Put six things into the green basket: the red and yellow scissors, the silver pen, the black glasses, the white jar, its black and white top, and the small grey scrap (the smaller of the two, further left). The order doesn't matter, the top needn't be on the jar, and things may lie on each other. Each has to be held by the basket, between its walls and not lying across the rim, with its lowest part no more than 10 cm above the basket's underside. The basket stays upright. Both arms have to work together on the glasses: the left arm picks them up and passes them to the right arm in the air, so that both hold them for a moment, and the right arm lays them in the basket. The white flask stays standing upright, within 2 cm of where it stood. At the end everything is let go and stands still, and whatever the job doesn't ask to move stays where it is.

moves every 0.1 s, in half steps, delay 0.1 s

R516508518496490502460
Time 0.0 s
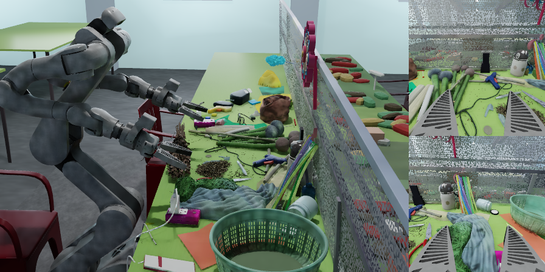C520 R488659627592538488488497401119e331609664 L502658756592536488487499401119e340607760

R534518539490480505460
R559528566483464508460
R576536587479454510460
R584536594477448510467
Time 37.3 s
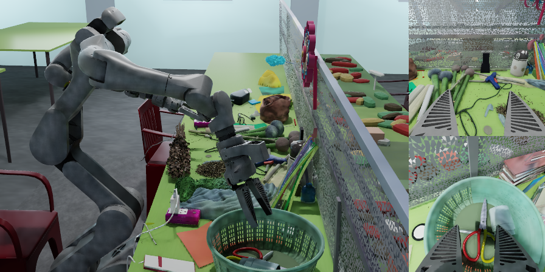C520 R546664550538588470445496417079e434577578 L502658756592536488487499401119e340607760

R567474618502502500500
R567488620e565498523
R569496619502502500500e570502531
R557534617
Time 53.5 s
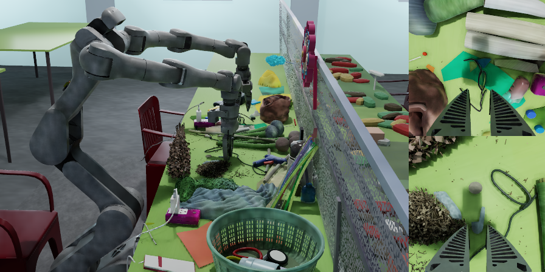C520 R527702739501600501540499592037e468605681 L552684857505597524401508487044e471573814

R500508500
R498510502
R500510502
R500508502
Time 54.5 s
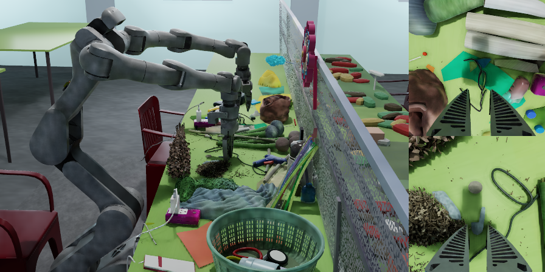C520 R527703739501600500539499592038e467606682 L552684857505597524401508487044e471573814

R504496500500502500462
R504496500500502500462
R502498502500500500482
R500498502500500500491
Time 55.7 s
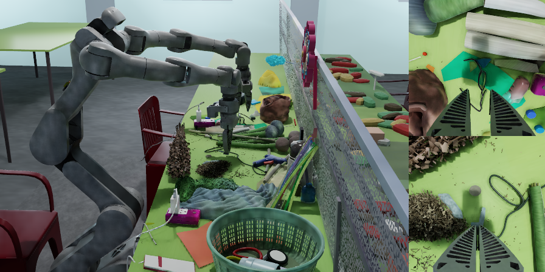C520 R527695740501600501539499592003e472602676 L552684857505597524401508487044e471573814

R502500496
hold
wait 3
R501472490498510498498 L495522494
R502444484498520496498 L493544489
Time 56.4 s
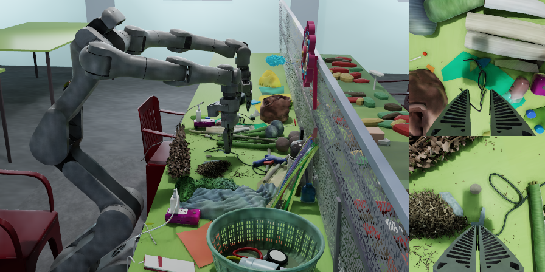C520 R526694739500600500541500591003e475599671 L553685856505597523401508488044e472574814

R514424440495532490498 L489560491
R520416401495540488498 L492564497
R522430371495542488498 L494554501
R525446359495540488498 L494542499
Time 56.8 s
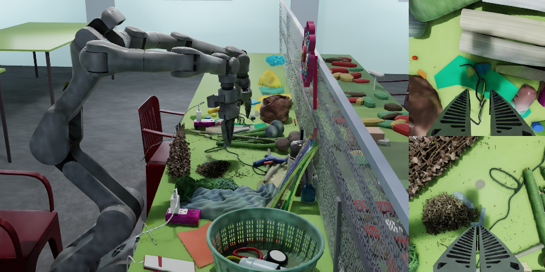C520 R528680724506600496562499578003e482587653 L552696855505597524401508487044e473578813

R521462353497536490498e507432377 L496524498
R519470353499534490498e495432382 L496510498e509498491
R527470354499532488498 L498496500500500502460e506490495
R521476355499532490498 L510476499500500498460
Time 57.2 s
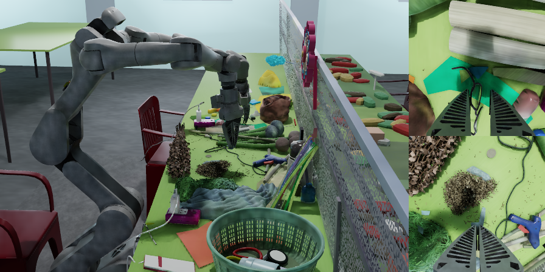C520 R531674692511599492580496559003e481576627 L551698855504597523401508488016e474579811

R517484353499532492498 L504478500500500500476
R515484354499530490498e457458402 L496480504502498500494
R517484353501530490498e452456407 L499480506502498500494
R521476357501530488498 L497480506502500502494e498484502
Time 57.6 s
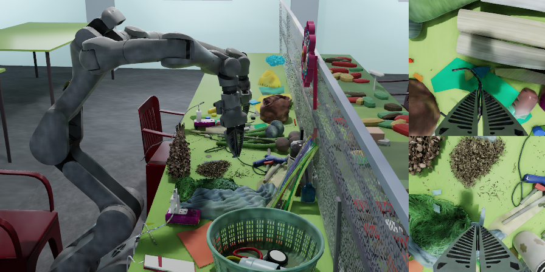C520 R533672663515598489591491541003e473570608 L551695855504597524401507487007e473576812

R519478357501530488498 L499464506
R517482357501530490498 L504446500
R519484355501530490498 L502446500
R519484355501530488498 L499448506
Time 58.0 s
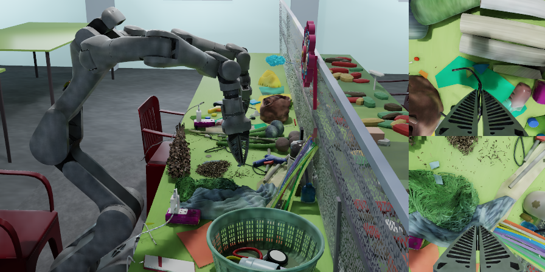C520 R535669638517597486596486524003e462568595 L551688854504597523401507488007e472573813

R517484355501528488498 L499468506
R517482355503528488498 L501486506
R517484357503528488498 L499496506
R517484355503528488498e436506465 L497498506e504484496
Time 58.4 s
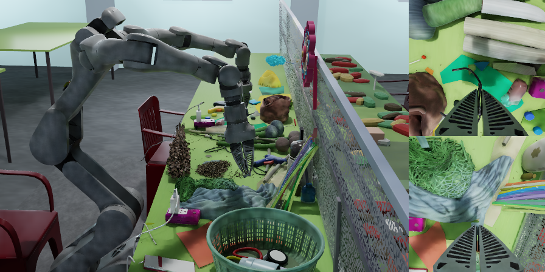C520 R538667609522596483598479505003e449569585 L552684854504597523401507488007e471571814

R517484355503528488498 L498498504e506484495
R519480357502528486498 L514486499
R517488355502528486498
R515496356503528488498 L488506505
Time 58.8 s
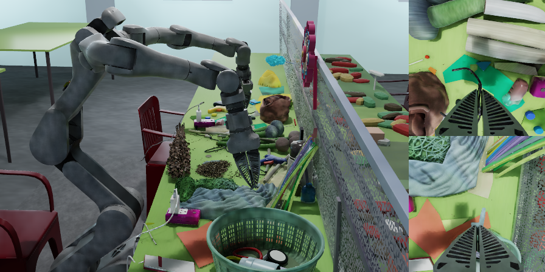C520 R541664581526594480594471485003e439572580 L553683854505597523401508488007e472570814

R515508356503528488498 L492504505
R515520358505528487498
R518544369505528487498 Le505484493
R519566377505528487498 Le505484493
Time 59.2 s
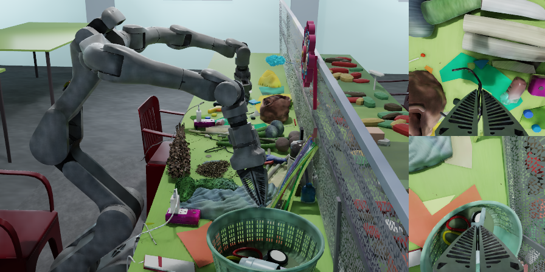C520 R544668552530592476586463465003e437577579 L550685855502597524401506487007e472569813

R515596414503522490498e523554512 L514486497
R514614444501516492498e528562515 L500500500
R502608478502508500498 L490508505
R499580492 L492504505
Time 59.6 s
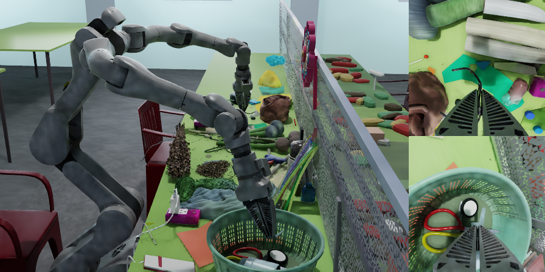C520 R547686539532591474578459453003e440585581 L551684855504597524401507487007e473568813

R508552501
R508544503 Le505486493
R508524503 Le505486493
R507508505 L512490497
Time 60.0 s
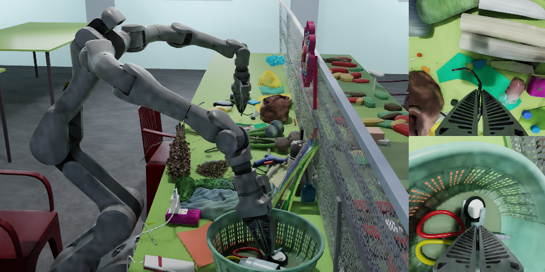C520 R547695538531591474579460454003e443589582 L551684855504597524401507487007e473567812

R507500505
R507498505 L492506503
R507498505 L494504503
R507498505
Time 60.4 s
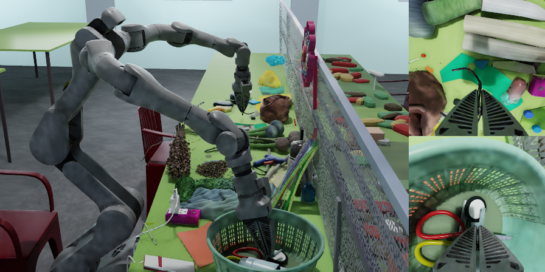C520 R548694538531591474579460454003e444590583 L551684855504597524401507488007e473567812

R504500504
R502500504
hold
hold
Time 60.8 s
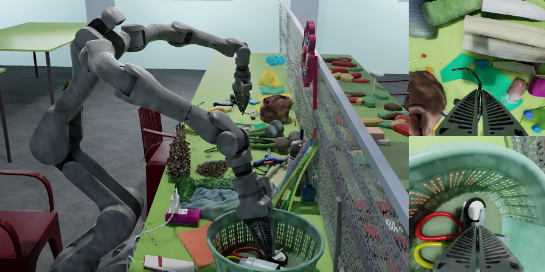C520 R548695539532591474579459454003e444590583 L551684855504597524401507488007e474567812

hold
hold
R500500498500502498522 L496480484496504500494
R500500498500502498522 L495460468494510501494
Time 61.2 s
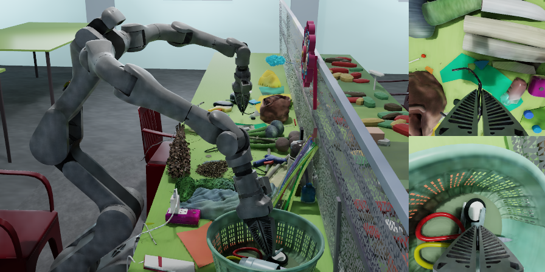C520 R549694539533591474579459454006e444590583 L552683853504597523401507488007e472565813

R498500498500502500518 L488432443488516501494
L486412425486520501494
R492476505504498502500 L486408407482520502494
R487452509508496503500 L485414399478520502494
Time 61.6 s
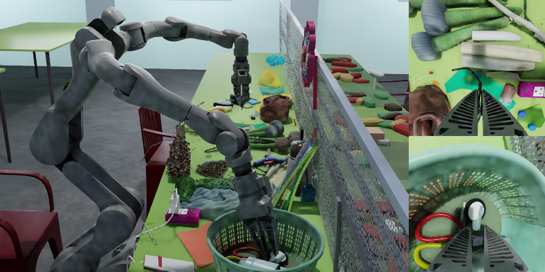C520 R547693540532592475579460453024e442588582 L548669839504599513400505500007e465558817

R481416528517488504500 L484424387474516503494
R473396549523482506500 L499412379472514497494
R471396571528480503521 L498422371472512499494
R469406590532478503521 L490440370470510501494
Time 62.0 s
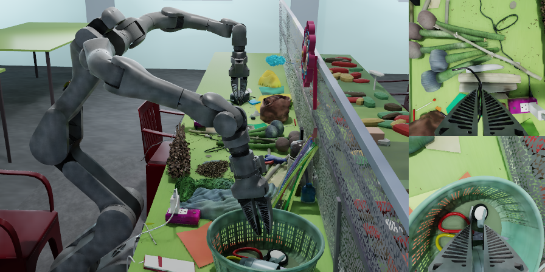C520 R542676549529595493585471456032e437583579 L543657815501600492400502508007e462549817

R471420608536474502512 L486456371470508503494
R474432615538472502500 L478470372469504507495
R472448620540474500500 L474478370469504509494
R471456622540474500500 L472484372469502509494
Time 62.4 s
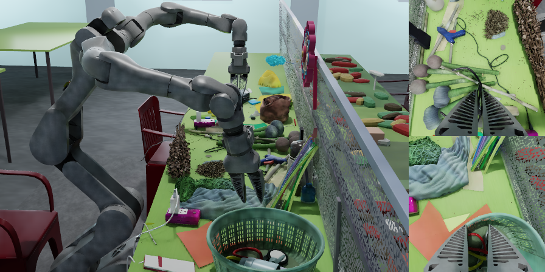C520 R536663573526593524593483466043e433580578 L541650788498595469401501511007e462545815

R469468624538474498500 L470488370469502509494
R471476626538474498500 L470490372467502510494e509502493
R467480628540476496500 L470490370467502510495e515504490
R469482628540476494500 L474486372469502507494
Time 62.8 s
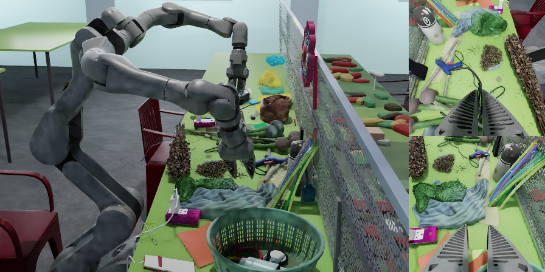C520 R531656599521582554597489479043e432582577 L535647761492585448401498512007e464546814

R468484630539478492500 L472488368469502509494
R468486630539478492500 L470492370469502509494
R468486630539480492500 L470492368467504510494
R468488632539480490500 L468490369467504510494
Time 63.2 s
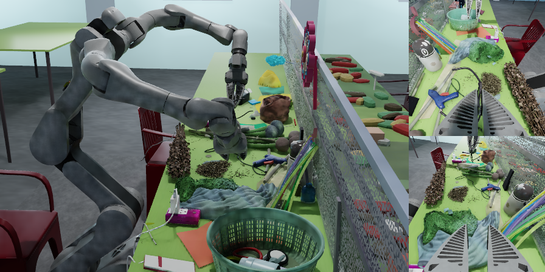C520 R525651625516562577599488489043e431587578 L531643735487570429401495514007e467549813

R470490634537482488500 L468494369469502509494
R470494634537484490500 L466494369467502510494
R472500634533486490500 L466492369467504510494
R474508630529488491500 L466494369467504510494
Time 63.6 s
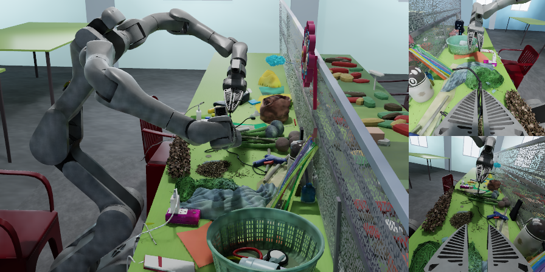C520 R521648655511536592598480496043e432593579 L526639705483548414401493516007e475556808

R483512600518494496500 L466494371469504509494e538562478
R488518574508496501500e505524508 L465496375469504509494e536570476
R494512537e502516504 L466510407477502510494
R493514513 L473510431483502508494
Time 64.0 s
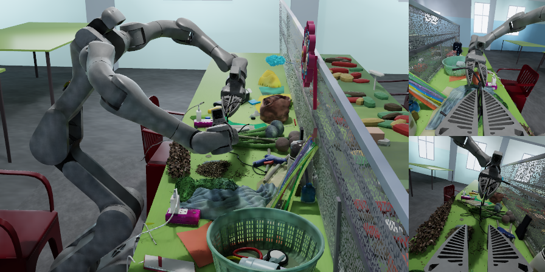C520 R520649667509530595598479497043e434597580 L522637685480531407402492518007e480564804

R494510503 L485500455488500505494
R496506500 L491500473494500503494
R496506500 L495498487
R498506500 L495498494
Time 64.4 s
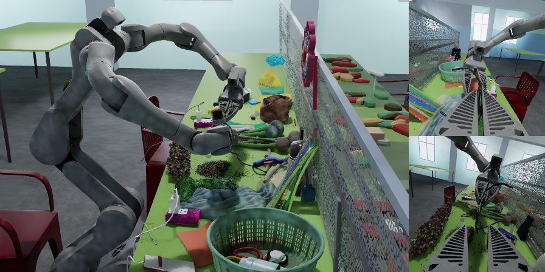C520 R519649667509530595598479497043e434598580 L520637678480526406402491519007e483568801

R498504500
R498504500
hold
hold
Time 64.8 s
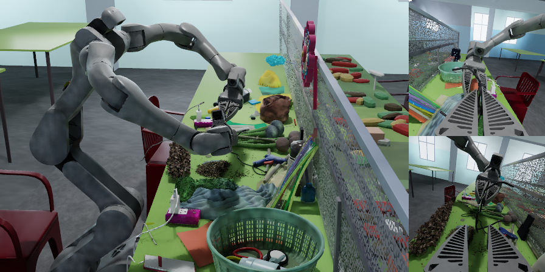C520 R519650667509531595598479498043e434598581 L520637678479526406402491519007e483568801

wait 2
R500510520
R502520540500498498500
R500522552
R500518554
R501512544
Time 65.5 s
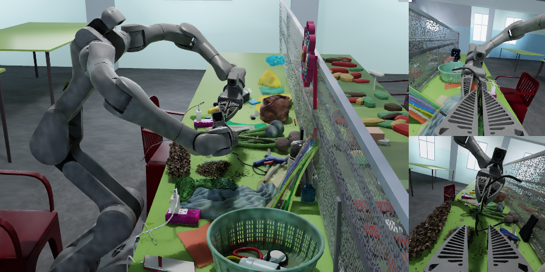C520 R520654676509531595598478498043e436599582 L520637678479526406402491519006e483568801

R500510534
R500506518500500500460
R499502508500500500460
R500500502500500500476
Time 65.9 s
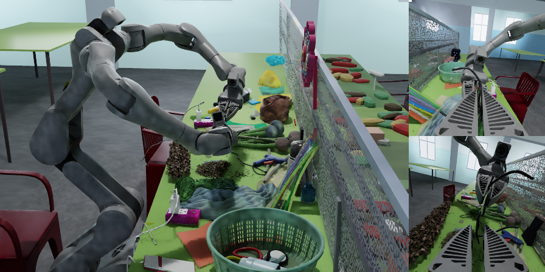C520 R520655680509531595598478498008e437600582 L520637678479526406402491519007e483568801

R500500500500500500493
R500500500500500500493
R500500500500500500493
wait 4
L500500500500500500534
L500500500500500500534
L500500500500500500526
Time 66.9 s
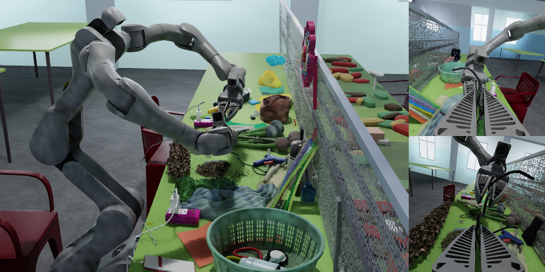C520 R520655680509531595598478498008e437600582 L520637678479526406402491519035e483568801

L500500500500500500505
hold
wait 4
R499494474489498491493 L504494520
R498488448478498484493 L508490537
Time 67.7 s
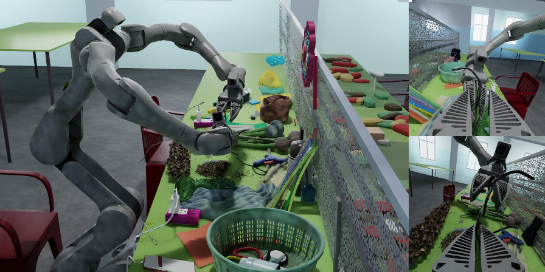C520 R519656678508533594597477500008e436598581 L519637679479525406402491519039e482568802

R512482406467500475493 L519484562
R521484379459498470493 L522480576
R530484364456498468493 L521482566
R532486362456496468493 L517484548
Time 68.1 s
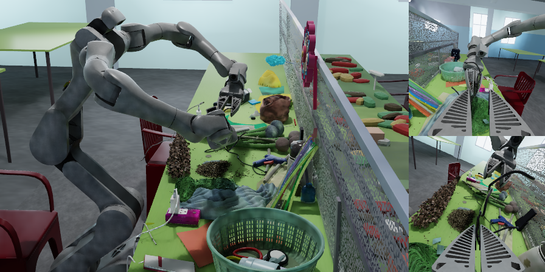C520 R521656657514556582592461511008e430591578 L522634692479526406402491520039e480567806

R532490362459494472493 L511492525
R534490364459492472493 L507496509e497508506
R532496364459490474493 L502498502
R532496366459490476493e502498500 L498508504
